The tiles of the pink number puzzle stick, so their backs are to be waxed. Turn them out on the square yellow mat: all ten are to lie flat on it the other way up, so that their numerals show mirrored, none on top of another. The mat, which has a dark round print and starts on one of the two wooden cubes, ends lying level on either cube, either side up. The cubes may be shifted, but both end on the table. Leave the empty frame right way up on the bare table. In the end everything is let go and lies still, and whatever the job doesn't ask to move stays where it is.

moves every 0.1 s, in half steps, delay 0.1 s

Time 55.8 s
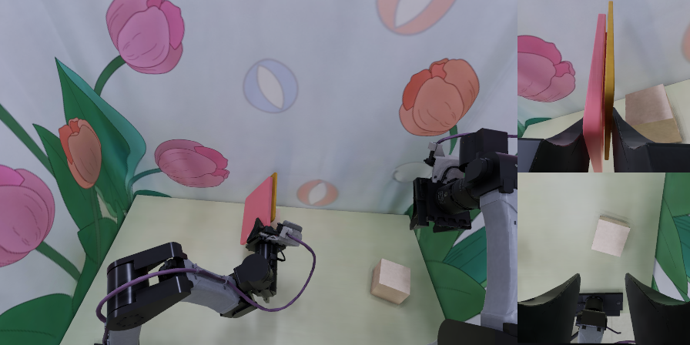C545 R595629336504590543599501489049 L503654359506489599587549500017

L537538511503502565490
L537542511502502567490
L537542513502502567490
L538542515501502565490
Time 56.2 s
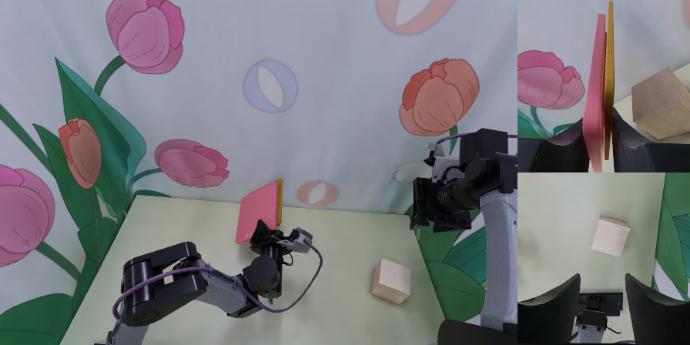C545 R595629336504590543599501489049 L505660360507491599568574501017

L538544515501502565490
L538546517501502565490
L537548519502502567490
L537550519499502566490
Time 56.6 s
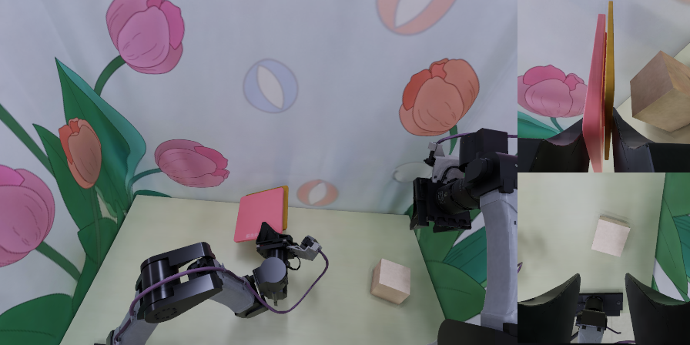C545 R595629336504590543599501489049 L508666362508494599545589501017

L535550519499502564490
L534548517500502557490
L528536515501502543490
L523534514501502536490
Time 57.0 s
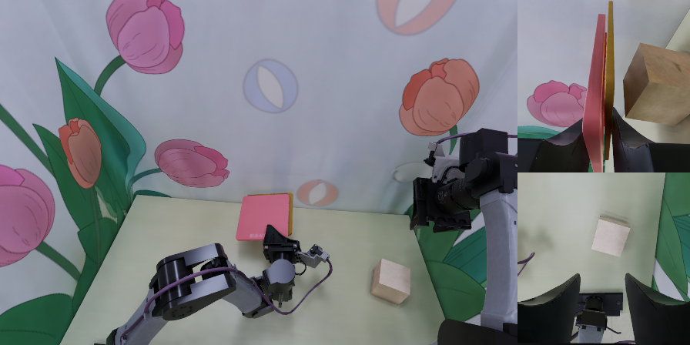C545 R595629336504590543599501489049 L511672363510498600520598500017

L519532512500500531490
L519536512500500529490
L517532513501500524490
L515532511500502520490
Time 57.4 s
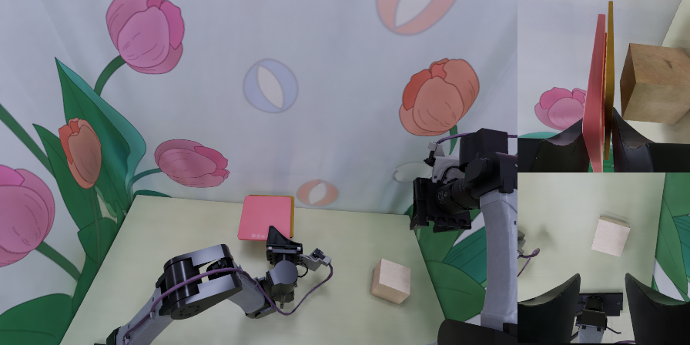C545 R595629336504590543599501489049 L513674364510499600509600500017

L512532510501500516490
L512532510501500514490
L513536512501500514490
L510528510500500512490
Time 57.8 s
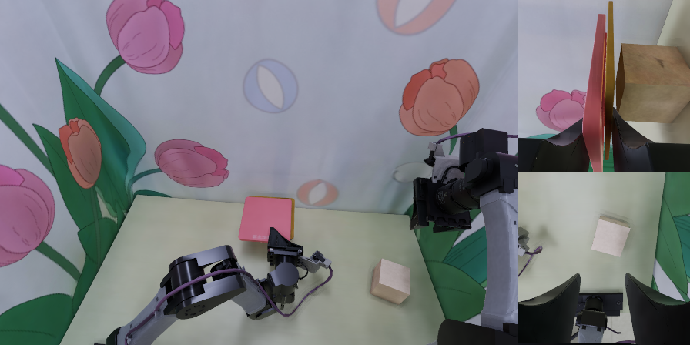C545 R595629336504590543599501489049 L513677364510500600505600500017

L510522510500500510490
L508518511502500510490
L508516511502500508490
L508518511500500510490
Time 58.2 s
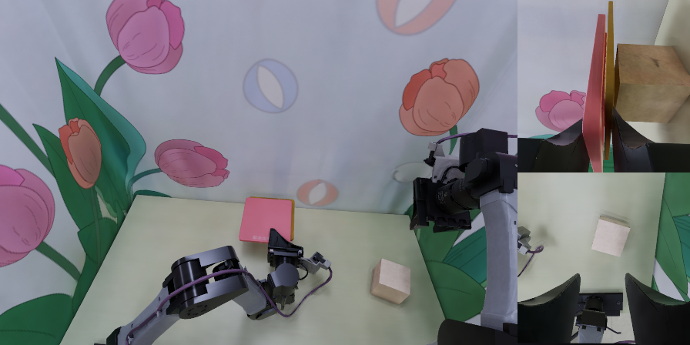C545 R595629336504590543599501489049 L513678364510500600504600500017

L508518509500500510490
L506516507500502508490
L503512505499502506490
L503504504
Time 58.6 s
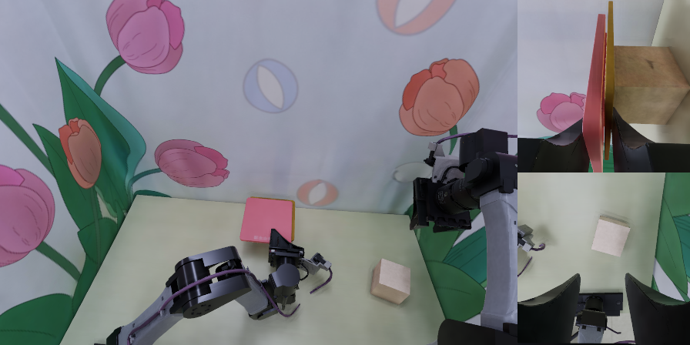C545 R595629336504590543599501489049 L514680365510500600501600500017

L502504502
L502504500
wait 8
L500502500500500500514
L500502500500500500508
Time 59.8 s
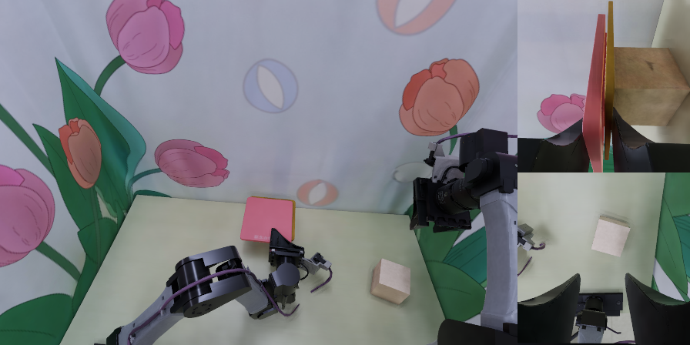C545 R595629336504590543599501489049 L514680365510500599500600500017

L500502500500500500540
L498502500500498500540
L496500501500498500538
L496500499500498500517
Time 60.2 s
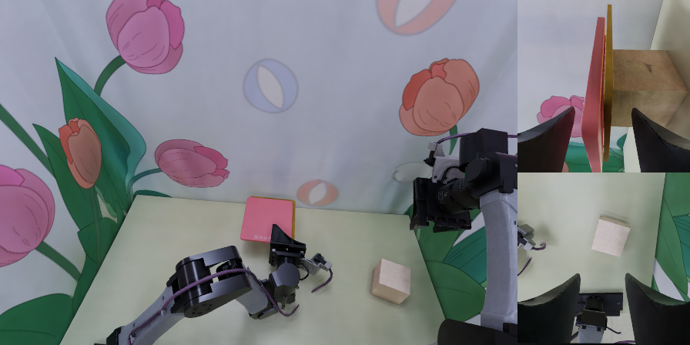C545 R595629336504590543599501489049 L515680365511500599500600500066

L496500499500498500507
L496500499
L496500499
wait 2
L498500492
L499498484
L498496472
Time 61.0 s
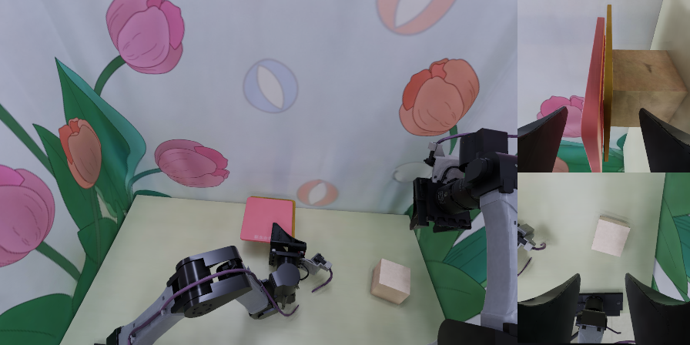C545 R595629336504590543599501489049 L515680365511500599500600500077

L497496466
L498496462
L498494462
L496490468
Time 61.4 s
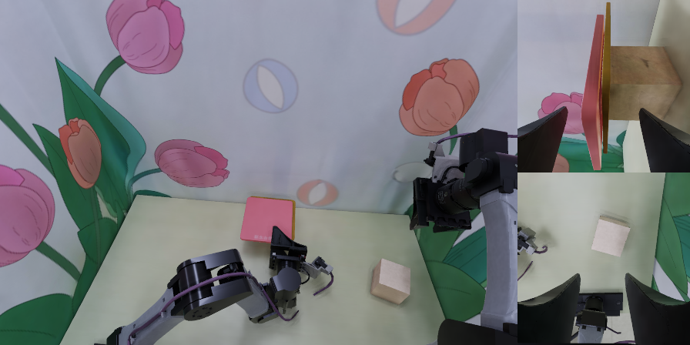C545 R595629336504590543599501489049 L515681362511500599500600500077

L494486471
L494484473
L496482472
L498478472
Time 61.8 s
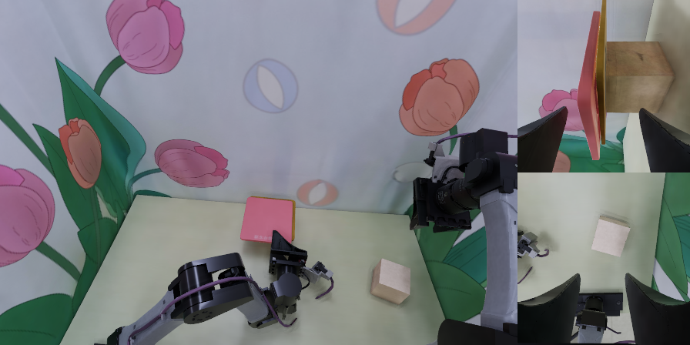C545 R595629336504590543599501489049 L515682359510500599499600500077

L497478476
L496476482
L495476487
L496476489
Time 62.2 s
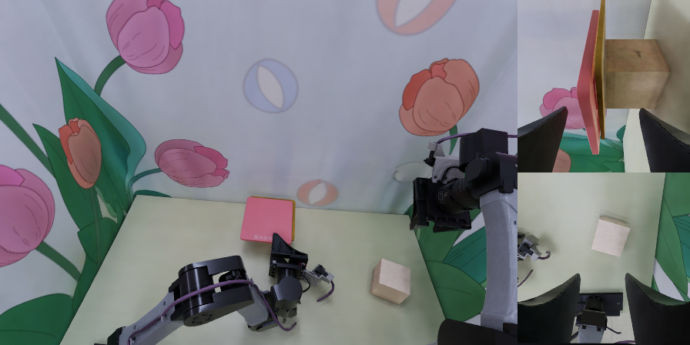C545 R595629336504590543599501489049 L515682357510501599498600500077

L498474488
L498474488
L500478490
L501486494
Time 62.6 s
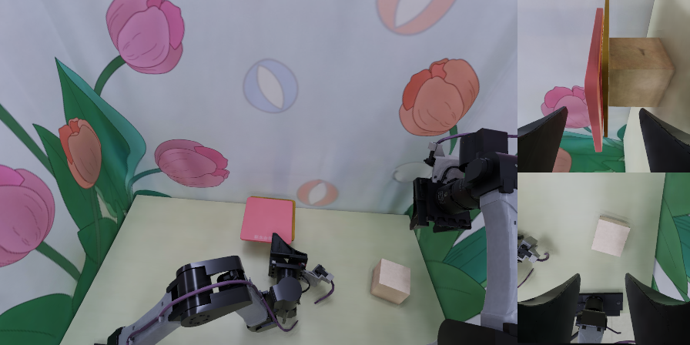C545 R595629336504590543599501489049 L514680357510500599500600500077

L500496498
hold
hold
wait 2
L500498500500500500480
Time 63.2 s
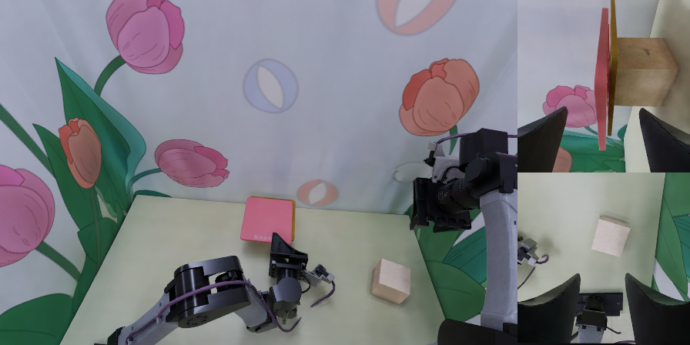C545 R595629336504590543599501489049 L514679356510500599500600500077

L500498500500500500480
L500498500500500500468
L500498500500500502479
L500498500500500502468
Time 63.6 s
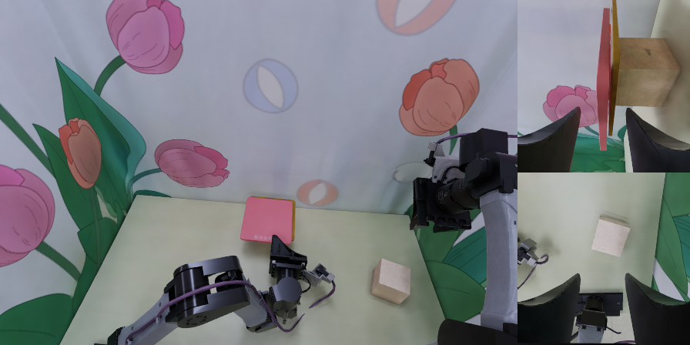C545 R595629336504590543599501489049 L515679356510500599500600500043

L500498500500500500479
L500498500500500500481
L500498500500500500492
L500498500500500500486
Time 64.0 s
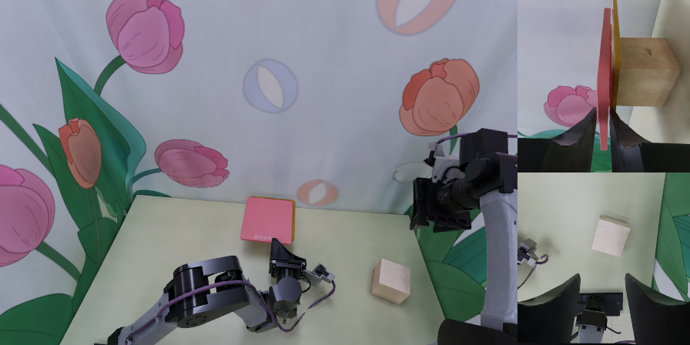C545 R595629336504590543599501489049 L514678356510500599500600500012

L500498500500500500490
L500490500500500500491
L500482500500500500491
L500466500
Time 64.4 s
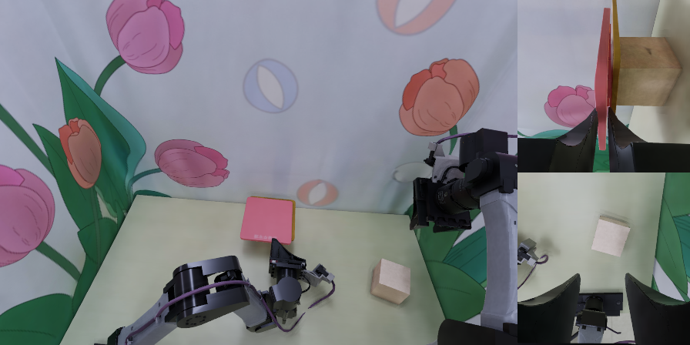C545 R595629336504590543599501489049 L514678356510500599499600500010

L500456500
L500452500
L500456500
L502474500
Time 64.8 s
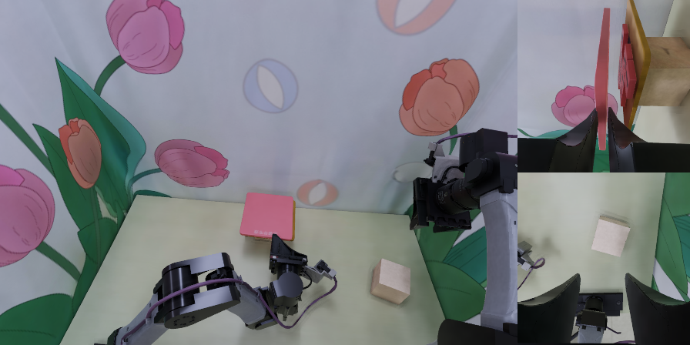C545 R595629336504590543599501489049 L514671356510500599499600500010

L500488500
hold
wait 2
L502488500500500498491
L502476500501500496491
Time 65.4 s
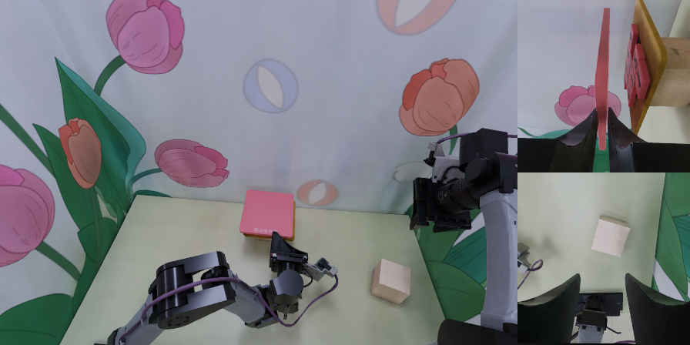C545 R595629336504590543599501489049 L514669356510500599499600500010

L502456500503502485491
L504442497504502479491
L509442494502504469491
L513448491501506463491
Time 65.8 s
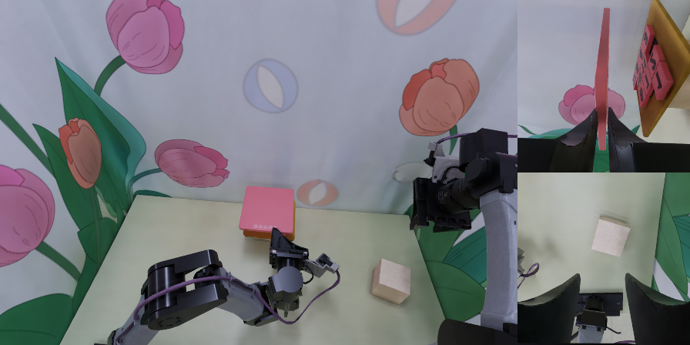C545 R595629336504590543599501489049 L514664356510498599503600501010

L518454490501510453491
L520454490499512447491
L522456489498512443491
L526456488498514441491
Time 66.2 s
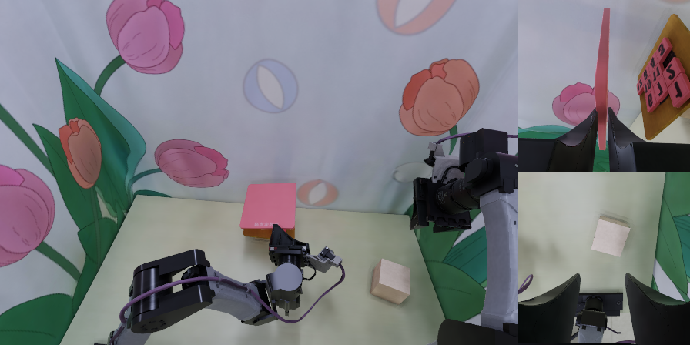C545 R595629336504590543599501489049 L515656354512496599524597501010

L530460488496516440491
L531462490496518440491
L532460489495520438491
L532462489493520438491
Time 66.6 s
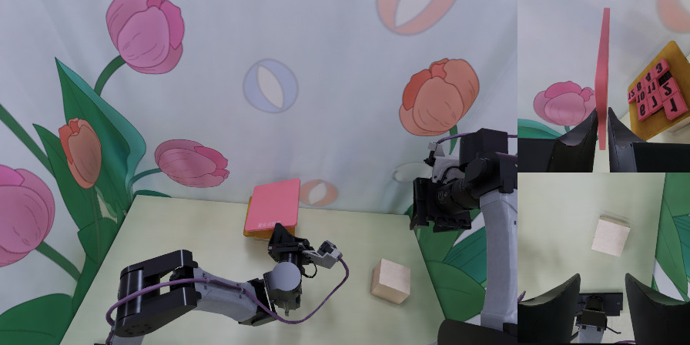C545 R595629336504590543599501489049 L516650352516494599549587497010

L532466489491520438491
L532468489491520438491
L532472489491520438491
L532476489489520439491
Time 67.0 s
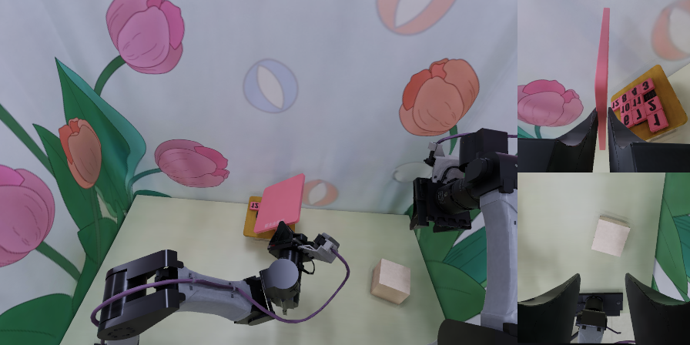C545 R595629336504590543599501489049 L518646350520493598570570491010

L532482489488520441491
L532484489486520442491
L532490489484520442491
L532492489484520442491
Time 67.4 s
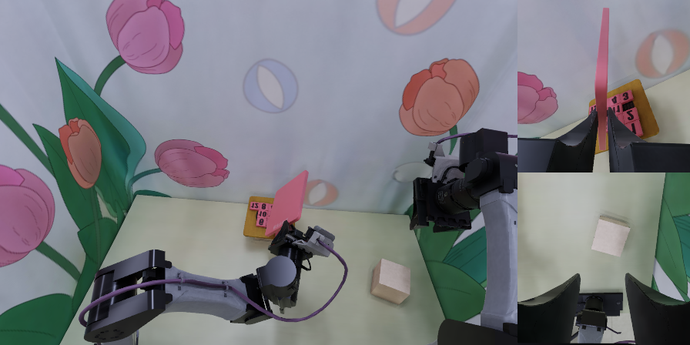C545 R595629336504590543599501489049 L521643349524493597585549482010

L532496489482520440491
L531502490480518443491
L531508490478518443491
L529510490476516444491
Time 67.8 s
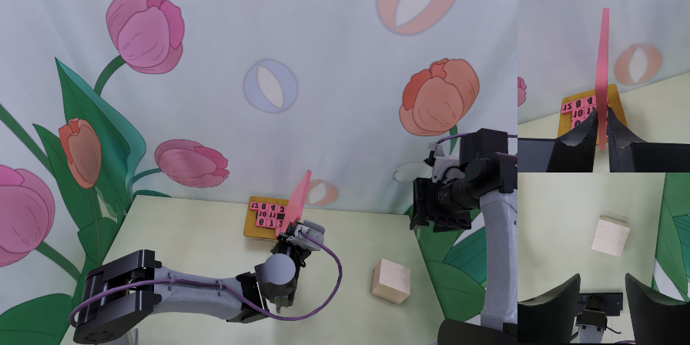C545 R595629336504590543599501489049 L523643347528494596594523473010

L529514492474516444491
L529514494474514444491
L529518494472512443491
L529522494470512445491
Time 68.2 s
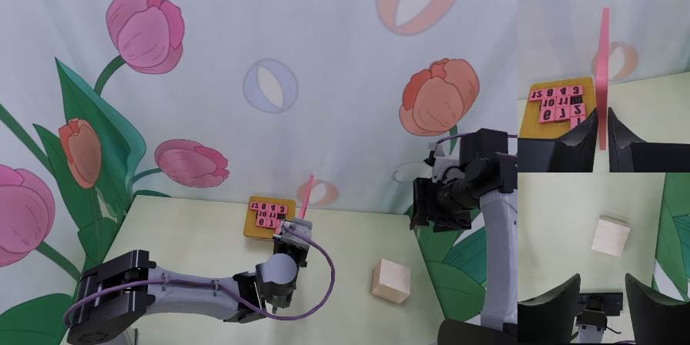C545 R595629336504590543599501489049 L527645346533499594594496467010

L527526494468510445491
L526524497468508445491
L524526499466506446491
L523530501464504446491
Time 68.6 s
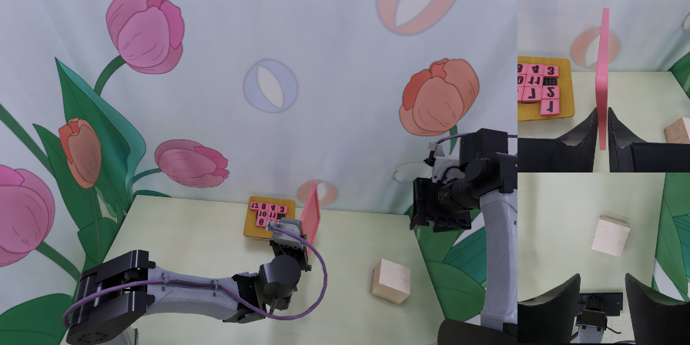C545 R595629336504590543599501489049 L530650343537505593589470466010

L523534501464502446491
L523536501462502446491
L523544501461502449491
L523550501459502451491
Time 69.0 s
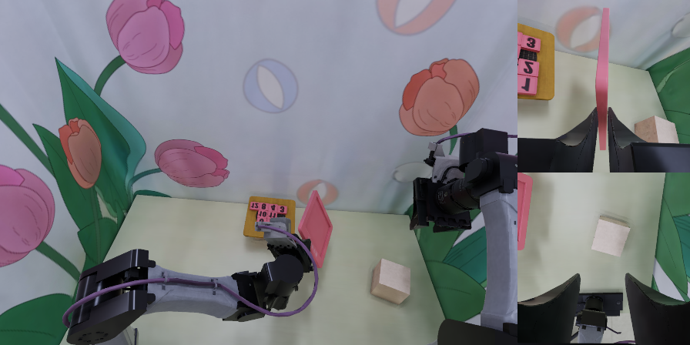C545 R595629336504590543599501489049 L532654342540512591579445473010

L525556501460500453491
L527562501458500456491
L525572501457498458491
L523578501455498460491
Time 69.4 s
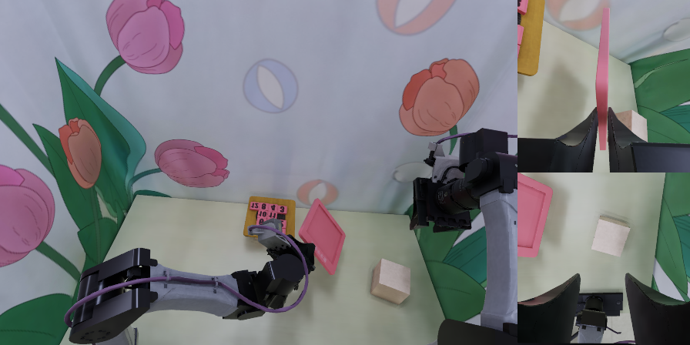C545 R595629336504590543599501489049 L535658341544519588563424484010

L522580499455498460491
L522580499455496460491
L520582500453496463491
L518582500452494465491
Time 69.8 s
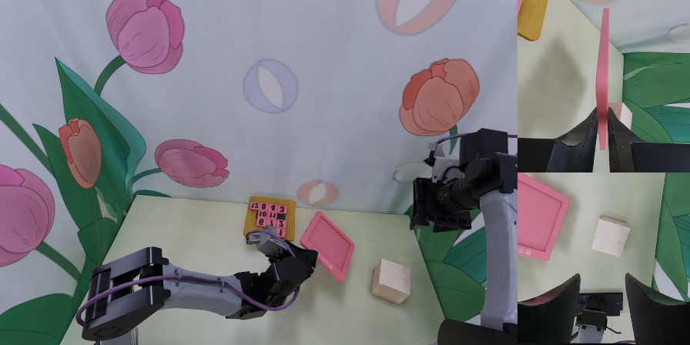C545 R595629336504590543599501489049 L538666340548527584547412502010

L516580501455494468491
L517576503457494470491
L511562504469494480491
L507558505474494485491
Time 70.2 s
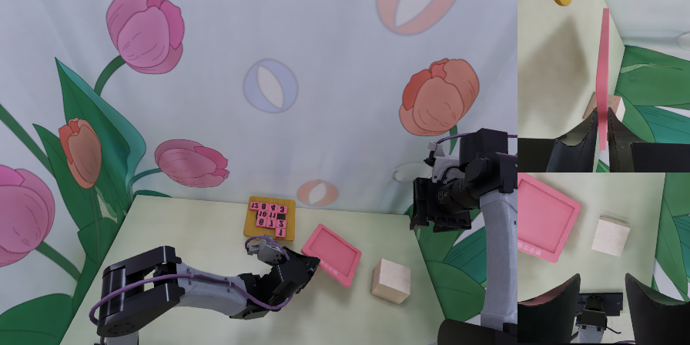C545 R595629336504590543599501489049 L541674338551535578532408520010

L504554507477494488491
L504556507480494490491
L502552510482496493491
L500550510487496497491
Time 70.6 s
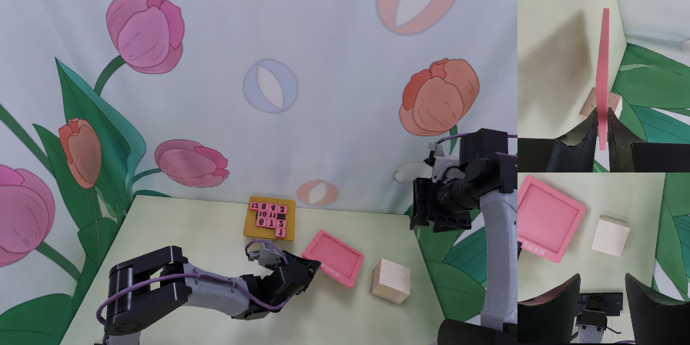C545 R595629336504590543599501489049 L542677338552539576525408529010

L498548511491496498491
L498552511492496500491
L498554511492496502491
L498548511492498502491
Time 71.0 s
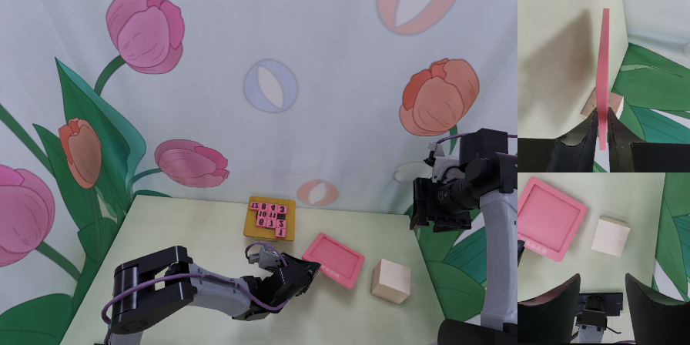C545 R595629336504590543599501489049 L542680338553540575523408532010

L498540511494498501491
L496534511
L496534511
L496534511
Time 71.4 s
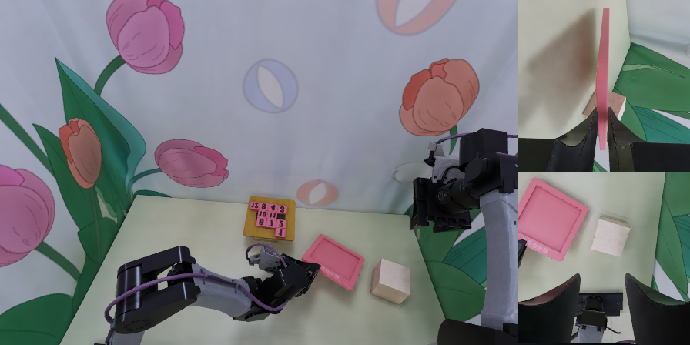C545 R595629336504590543599501489049 L542681337553540575523408533010

L497534513
L496528509
L499514504
L500502502
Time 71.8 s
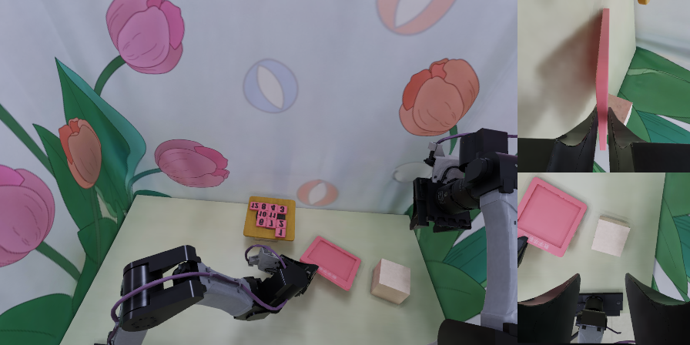C545 R595629336504590543599501489049 L542685339552542575524409535010

hold
hold
L502504500501500504514
L502506500499502506512
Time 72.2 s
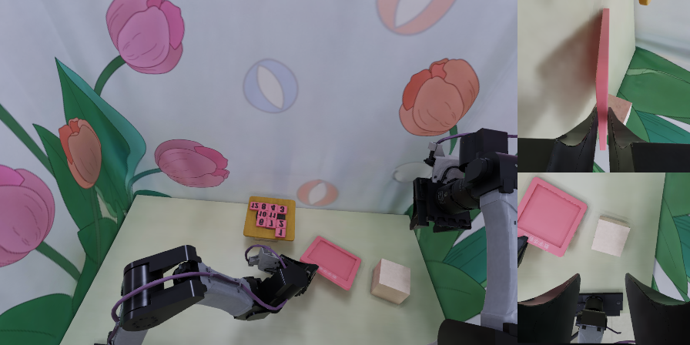C545 R595629336504590543599501489049 L542685339552542575523409535010

L504506501499504513523
L508502500499506516513
L517506503500510518520
L523514503502514522513
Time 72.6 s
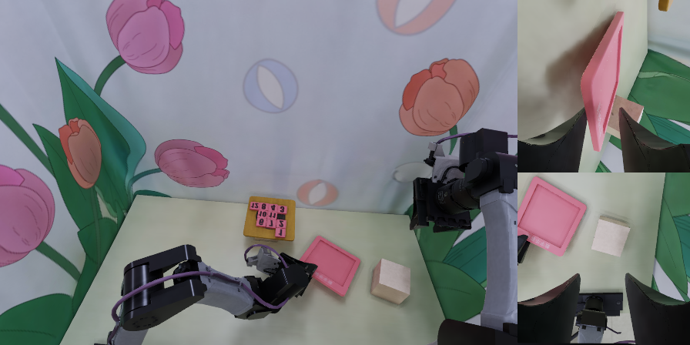C545 R595629336504590543599501489049 L540688338549548573530412537036

L521522504501514524520
L519522502501514524514
L513488495497512517508
L508458488494508511500
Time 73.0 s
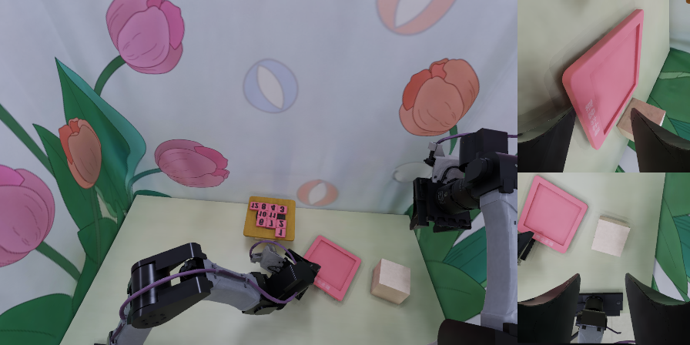C545 R595629336504590543599501489049 L541694338546556569543418538059

L501448477490506510500
L496446468483506508500
L502426469486504501500
L511406473491504494500
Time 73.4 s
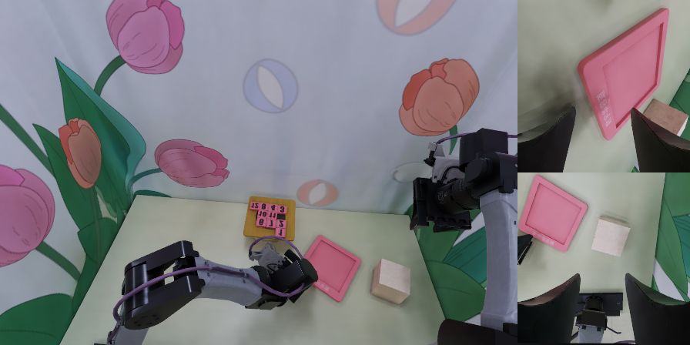C545 R595629336504590543599501489049 L537695335538568562555429544059

L519390482498502488500
L520388486501502485500
L520418486503502487500
L518448486504504489500
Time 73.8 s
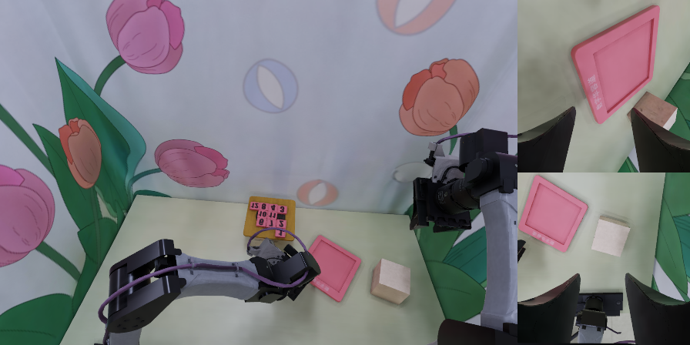C545 R595629336504590543599501489049 L536686334537571560555431548059

L515470485502504491500
L512478487503504493500
L509480486503504495500
L505482485
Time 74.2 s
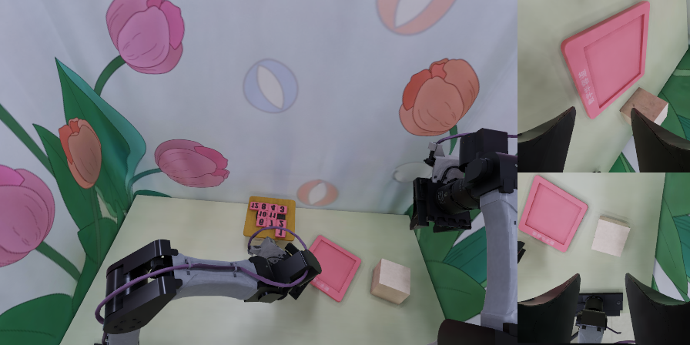C545 R595629336504590543599501489049 L537684333539570560552429547059

L505484485
L503484485
L503484485
L503484487
L502486489
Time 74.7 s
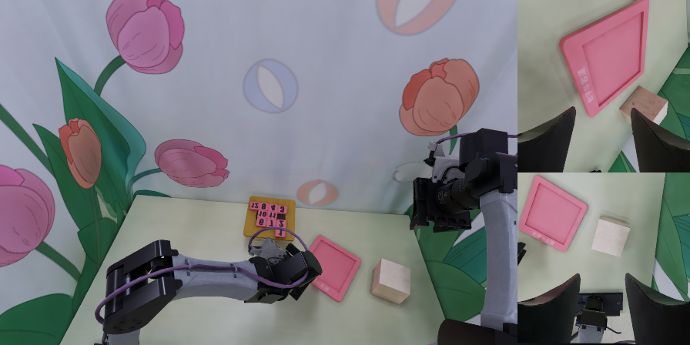C545 R595629336504590543599501489049 L538684333540569560553429547059

L499486494
L498488498
L498492500
hold
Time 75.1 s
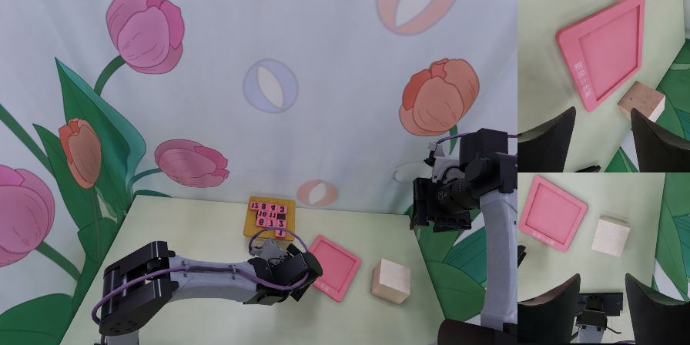C545 R595629336504590543599501489049 L539682332542568560552428546059

hold
hold
hold
hold
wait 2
